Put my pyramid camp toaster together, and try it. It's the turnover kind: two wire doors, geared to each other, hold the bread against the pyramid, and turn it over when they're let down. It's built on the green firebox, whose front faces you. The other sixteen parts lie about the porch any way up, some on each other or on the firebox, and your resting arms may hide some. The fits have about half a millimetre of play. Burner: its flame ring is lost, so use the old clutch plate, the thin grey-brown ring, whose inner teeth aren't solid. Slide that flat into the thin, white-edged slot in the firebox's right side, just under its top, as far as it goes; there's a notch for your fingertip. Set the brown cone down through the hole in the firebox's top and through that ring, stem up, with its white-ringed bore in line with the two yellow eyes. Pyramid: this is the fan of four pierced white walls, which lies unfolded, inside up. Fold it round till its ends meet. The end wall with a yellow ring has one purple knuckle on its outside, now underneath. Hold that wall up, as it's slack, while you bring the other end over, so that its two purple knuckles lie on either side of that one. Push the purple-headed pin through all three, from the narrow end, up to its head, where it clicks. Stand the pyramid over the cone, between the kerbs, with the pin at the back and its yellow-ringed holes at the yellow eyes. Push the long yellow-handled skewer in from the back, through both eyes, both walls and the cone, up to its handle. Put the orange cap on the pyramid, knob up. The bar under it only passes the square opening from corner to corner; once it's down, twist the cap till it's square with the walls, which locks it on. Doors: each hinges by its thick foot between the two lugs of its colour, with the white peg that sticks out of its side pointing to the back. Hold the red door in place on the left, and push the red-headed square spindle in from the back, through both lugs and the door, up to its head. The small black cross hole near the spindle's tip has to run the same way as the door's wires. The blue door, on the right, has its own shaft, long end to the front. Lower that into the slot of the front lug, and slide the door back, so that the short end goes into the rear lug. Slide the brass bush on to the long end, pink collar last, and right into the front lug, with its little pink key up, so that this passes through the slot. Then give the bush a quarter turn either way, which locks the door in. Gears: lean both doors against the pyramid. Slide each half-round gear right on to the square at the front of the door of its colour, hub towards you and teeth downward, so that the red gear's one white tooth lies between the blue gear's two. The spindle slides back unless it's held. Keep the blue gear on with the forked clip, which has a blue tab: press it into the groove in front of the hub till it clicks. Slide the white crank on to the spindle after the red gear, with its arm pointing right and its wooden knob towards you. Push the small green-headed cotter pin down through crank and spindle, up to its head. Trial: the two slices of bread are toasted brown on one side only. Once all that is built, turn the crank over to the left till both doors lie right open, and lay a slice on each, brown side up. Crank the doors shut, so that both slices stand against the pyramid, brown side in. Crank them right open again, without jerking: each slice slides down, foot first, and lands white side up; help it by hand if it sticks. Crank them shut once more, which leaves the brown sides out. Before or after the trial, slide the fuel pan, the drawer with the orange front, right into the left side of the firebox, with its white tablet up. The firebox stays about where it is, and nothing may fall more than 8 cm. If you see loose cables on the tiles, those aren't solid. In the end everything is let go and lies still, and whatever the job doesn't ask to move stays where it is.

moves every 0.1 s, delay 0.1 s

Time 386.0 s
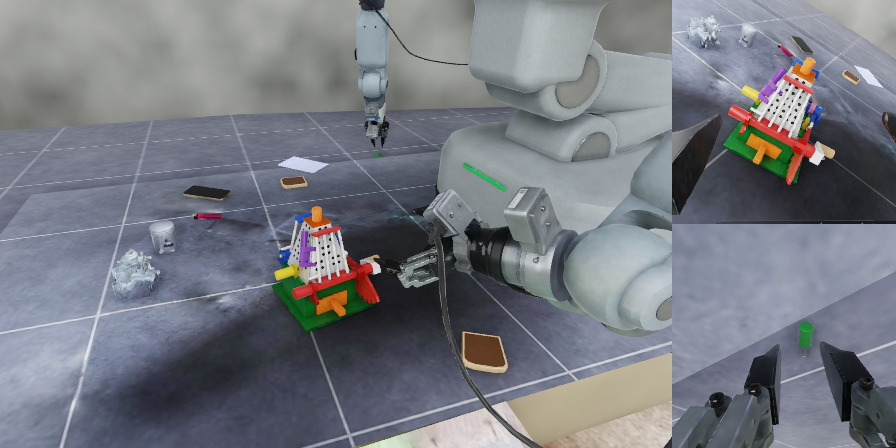C528 R541635664515587546404502527028e523482597 L520579390436527572559458569101e620486348

R499506519503500501500
R499503509
R498502503
hold
hold
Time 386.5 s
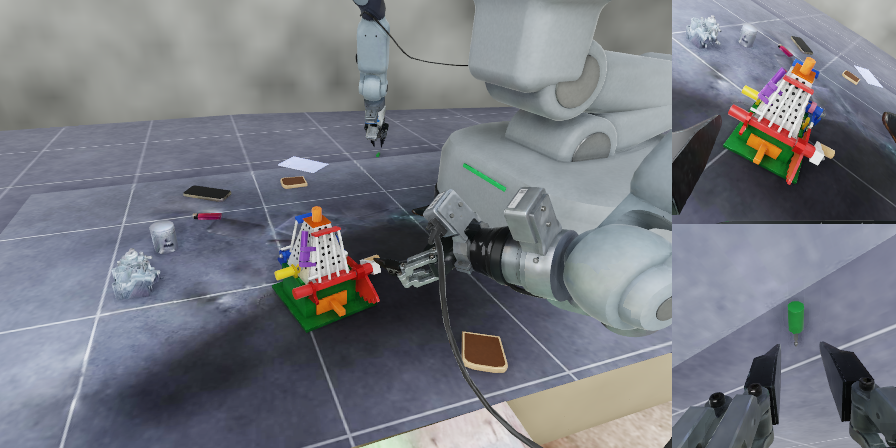C528 R541636669514586549404500527028e524489596 L520579390436527572559458569101e620486348

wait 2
R501509500500501500500
R501515500
R500516501500501500500
R500512503
R500506503
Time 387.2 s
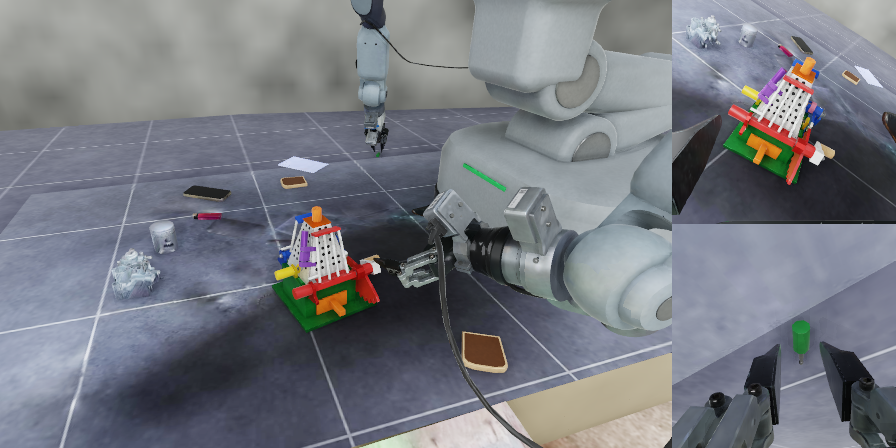C528 R541643668515586548404500529028e525494594 L520579390436527572559458569101e620486348

R500505503
R501506504
R501507504
R500504504
R500503504
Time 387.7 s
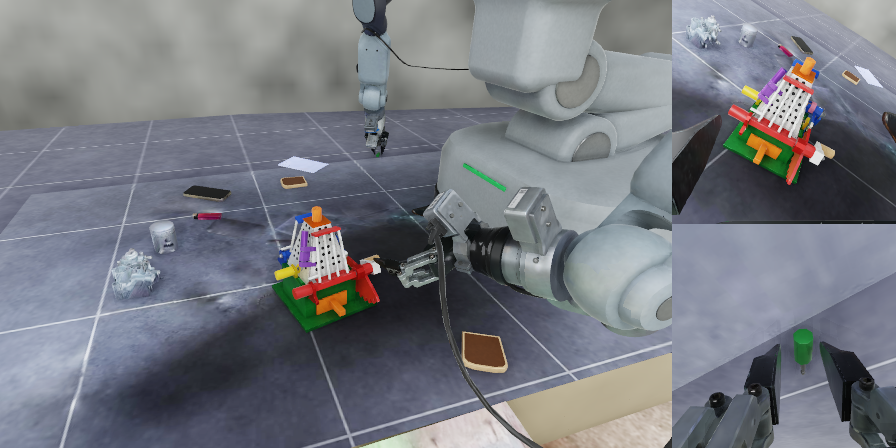C528 R542645670515586548404500529028e526499592 L520579390436527572559458569101e620486348

R500505504
R501505503
R500502502500500500472
R500500500
R500500500500500500510
